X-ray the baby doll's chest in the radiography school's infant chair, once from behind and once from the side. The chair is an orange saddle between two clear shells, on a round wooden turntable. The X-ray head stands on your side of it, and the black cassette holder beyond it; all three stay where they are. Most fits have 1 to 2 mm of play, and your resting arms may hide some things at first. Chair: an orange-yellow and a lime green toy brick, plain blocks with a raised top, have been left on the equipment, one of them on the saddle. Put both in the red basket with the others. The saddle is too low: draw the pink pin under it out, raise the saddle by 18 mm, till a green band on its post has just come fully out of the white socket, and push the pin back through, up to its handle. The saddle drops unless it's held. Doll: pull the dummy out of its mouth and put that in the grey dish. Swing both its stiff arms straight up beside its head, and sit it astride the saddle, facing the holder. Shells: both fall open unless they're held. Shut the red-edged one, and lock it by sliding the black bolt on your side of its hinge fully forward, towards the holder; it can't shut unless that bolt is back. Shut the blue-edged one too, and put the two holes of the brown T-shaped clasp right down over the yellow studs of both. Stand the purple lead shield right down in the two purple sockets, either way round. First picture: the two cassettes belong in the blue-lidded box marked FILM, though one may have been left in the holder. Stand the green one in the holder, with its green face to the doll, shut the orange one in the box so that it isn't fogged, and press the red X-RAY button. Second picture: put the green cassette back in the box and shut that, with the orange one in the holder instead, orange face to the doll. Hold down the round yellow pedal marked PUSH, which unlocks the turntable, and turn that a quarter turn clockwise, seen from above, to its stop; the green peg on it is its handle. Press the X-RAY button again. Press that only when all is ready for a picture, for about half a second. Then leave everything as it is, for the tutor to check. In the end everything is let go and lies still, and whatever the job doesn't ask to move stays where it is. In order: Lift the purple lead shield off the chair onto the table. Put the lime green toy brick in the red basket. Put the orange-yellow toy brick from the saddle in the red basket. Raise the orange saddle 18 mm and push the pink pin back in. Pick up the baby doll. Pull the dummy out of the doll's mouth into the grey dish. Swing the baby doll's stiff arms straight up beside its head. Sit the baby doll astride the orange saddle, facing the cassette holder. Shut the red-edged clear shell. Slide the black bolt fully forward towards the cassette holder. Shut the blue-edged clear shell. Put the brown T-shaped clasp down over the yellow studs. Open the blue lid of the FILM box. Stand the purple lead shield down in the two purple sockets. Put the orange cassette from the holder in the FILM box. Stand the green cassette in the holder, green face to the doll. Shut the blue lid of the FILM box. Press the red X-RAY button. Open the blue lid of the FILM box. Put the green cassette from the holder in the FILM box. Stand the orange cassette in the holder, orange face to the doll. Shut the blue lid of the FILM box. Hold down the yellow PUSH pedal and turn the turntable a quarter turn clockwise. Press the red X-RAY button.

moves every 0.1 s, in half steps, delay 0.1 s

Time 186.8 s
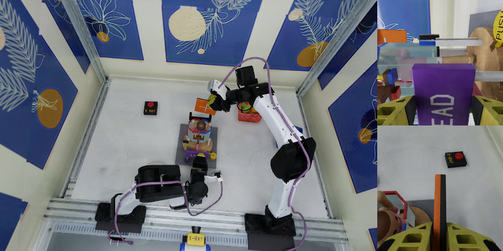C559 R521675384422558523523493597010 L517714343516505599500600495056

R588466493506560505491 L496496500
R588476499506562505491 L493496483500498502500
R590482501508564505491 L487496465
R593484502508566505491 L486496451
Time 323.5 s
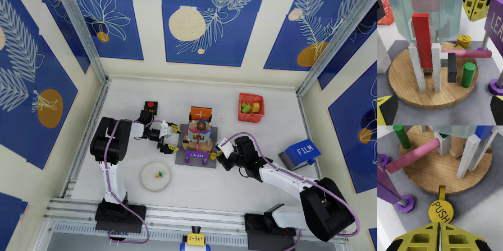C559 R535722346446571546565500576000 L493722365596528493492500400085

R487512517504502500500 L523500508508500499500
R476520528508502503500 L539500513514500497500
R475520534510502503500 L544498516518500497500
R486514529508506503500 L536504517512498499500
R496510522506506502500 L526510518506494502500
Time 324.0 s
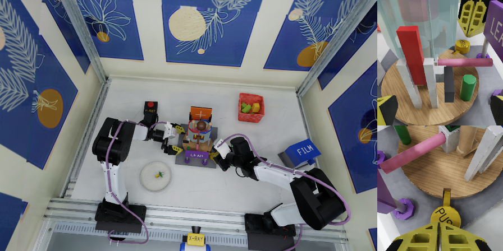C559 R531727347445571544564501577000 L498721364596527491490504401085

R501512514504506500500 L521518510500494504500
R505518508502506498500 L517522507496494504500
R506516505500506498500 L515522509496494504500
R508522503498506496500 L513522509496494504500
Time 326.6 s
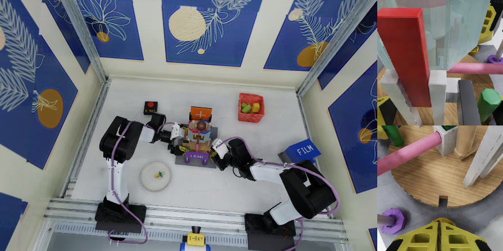C559 R530731349444568547565500576000 L505726365595530489489498401086

R511516493493502493500 L472498528494512500500
R511516493493502493500 L476492530496512498500
R511516493493502493500 L482488530496514496500
R511516493493502493500 L484486525494514497500
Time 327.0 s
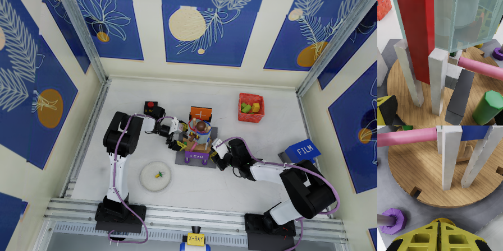C559 R530731349444568547565500576000 L503727371593531483484497401086

R511516493493502493500 L490484523492514495500
R511516493493502493500 L494482521492516495500
R511516493493502493500 L504482520489516493500
R511516493493502493500 L509482517489516493500
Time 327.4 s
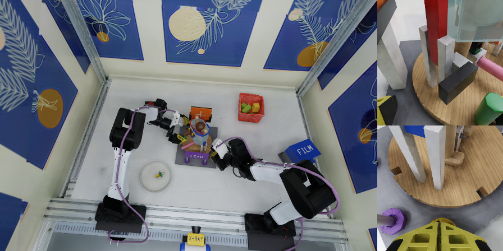C559 R530731349444568547565500576000 L504727379592533477476500403086

R511516493493502493500 L509484507487512493500
R511516491493502493500 L508484499487510493500
R511516493493502493500 L508484497487508493500
R511516493493502493500 L508484497487506493500
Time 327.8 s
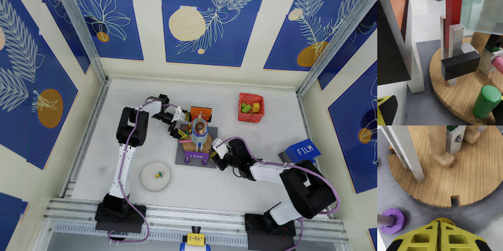C559 R530731349444568547565500576000 L505726385590533472470502405086

R511516493493502493500 L510486497489506493500
R511516493493502493500 L510486495489504493500
R511516493493502493500 L510486497489504493500
R511516493493502493500 L512486501491504493500
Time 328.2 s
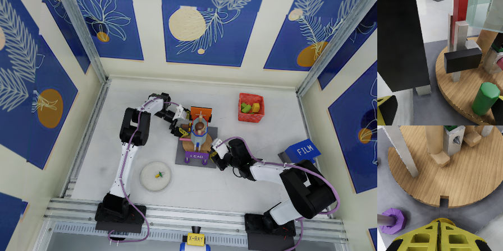C559 R530731349444568547565500576000 L507726387590533470467502406086

R511516493493502493500 L512484503493504493500
R511516493493502493500 L510484501497502492500
R511516493493502493500 L510482501499502492500
R511516491493502493500 L510482503501500490500
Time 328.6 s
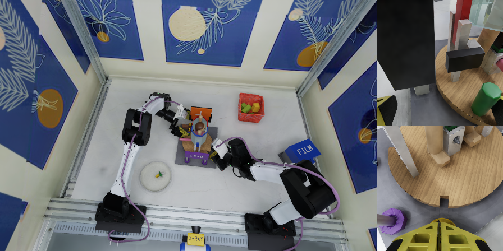C559 R530731349444568547565500576000 L507727386589532467466497406086

R511516493493502493500 L510482503501500490500
R511516493493502493500 L510482503501500490500
R511516493493502493500 L510482503501500490500
R511516493493502493500 L510482503501500490500
R511516493493502493500 L510482503501500490500
R520502478487502489500 L510482503501500490500
R527488464479502484500 L510482503501500490500
R540466451485502487500 L510482503501500490500
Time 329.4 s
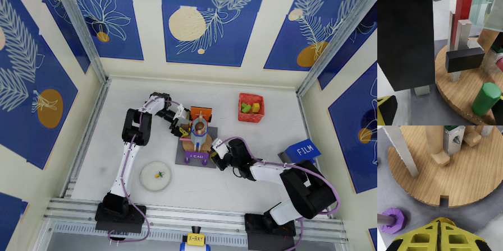C559 R530731349445569547565501576000 L507727386589532467466498406086

R548446446494500495500 L510482503501500490500
R552436444504500500500 L510482503501500490500
R539456457 L510482503501500490500
R536446497506486502500 L489476507499498490500
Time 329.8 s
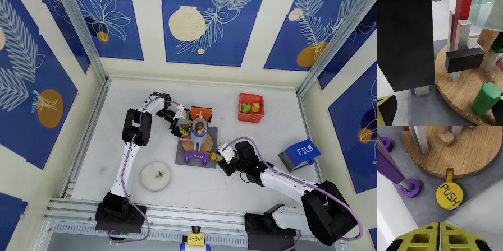C559 R537725340448573545566502575000 L507727386589532467466498406086

R539436529504476502500 L467472511499498492500
R540418545504468506500 L451468512499496492500
R528404550511460515500 L445468519498488494500
R527410540512456519500 L438470527496480498500
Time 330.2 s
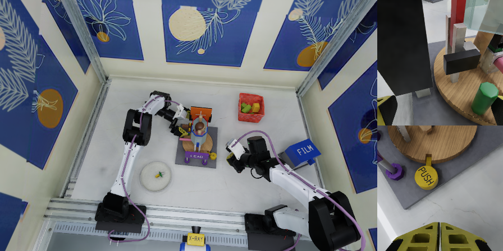C559 R548720344449576542565502576000 L506726387588532466463502407086

R518430521510462519500 L450474524494480498500
R520428518514464521540 L455456514496476500500
R522422524516466523540 L456436506500474502500
R531418534522470524540 L444422503502466506500
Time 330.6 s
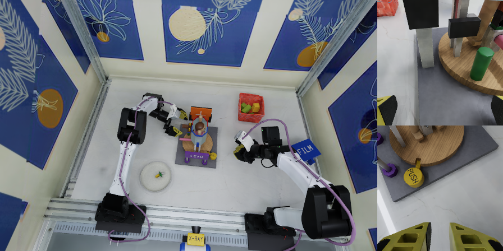C559 R555715349442573535556506582027 L498729389591532473472498404087

R531416534526474524540 L431422514509462507500
R522422520526476522540 L428442526503456512500
R515426517524478520526 L433464538497452516500
R509430515522482518510 L441482543490450521500
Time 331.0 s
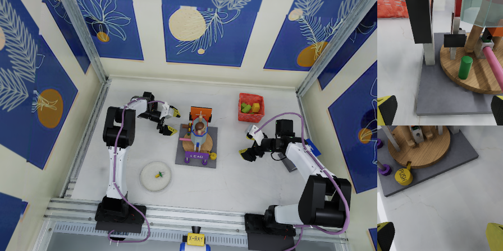C559 R563710354435568535551504586086 L490721388593536489489499401086

R507434515522484518500 L443486545486448523500
R501440512519486516500 L442482547486446523500
R499442510517488515500 L440480545486444523500
R495446508515490513500 L438478547486444521460
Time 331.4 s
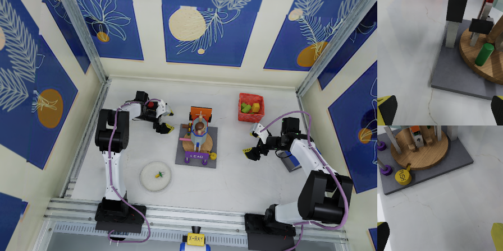C559 R566707355432564535548503588092 L483722393589546506511491401086

R493448511515492513500 L438476549486444521460
R493452511515494513500 L436476549486444521460
R493452511515494511500 L434476548484442523460
R495452510515494511500 L434474546484442523462
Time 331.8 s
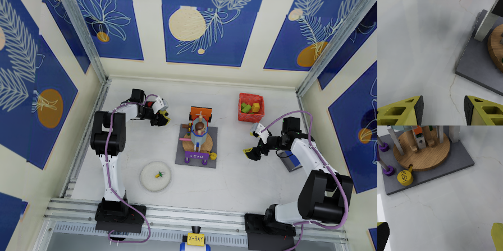C559 R566706355431563534546503589092 L477722399580556522535486407027

R495454510515494511500 L432474546484442523483
R495458510513494509500 L434470548486442523500
R494468504509496507500 L436464549488442525500
R494480500504498506500 L434456550490442525500
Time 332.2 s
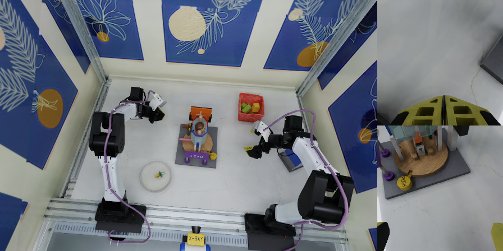C559 R566703356428560536545500589092 L471725404567567532557481420000

R498490498 L436454545490442525500
R500494498 L433458538488442523500
R500496500 L433460534488440525500
R500496500 L434464530486440525500
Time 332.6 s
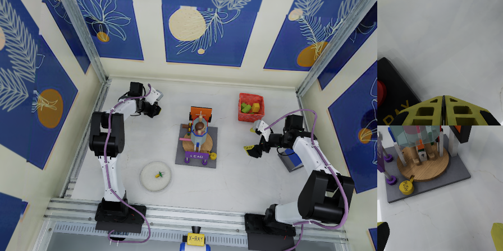C559 R565701356426557536544501590092 L463723411549576542577484438000

L436468527486442525500
L442472527484444523500
L448482524482448524500
L455500516482456520500
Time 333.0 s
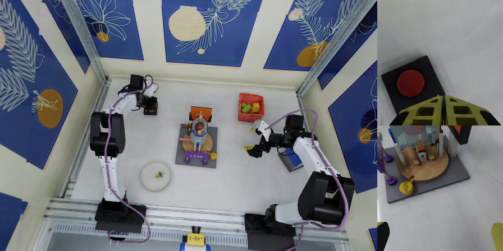C559 R565701356426557536544500590092 L456717418531582548591490459000

L460516505479462518500
L464520499481468516500
L468512503485472515500
L472504506487474515500
